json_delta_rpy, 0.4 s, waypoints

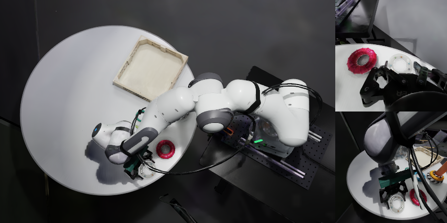R 382 438 12, -72 5 -70, 6 100 1, 88. Camera 237 503 1419, 15 -25 -96, -86 -52 0

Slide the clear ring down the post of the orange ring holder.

{"arm": {"position": {"x": -4.6, "y": -5.5, "z": 0.4}, "rotation": {"roll": -0.4, "pitch": -0.7, "yaw": 0.3}}}
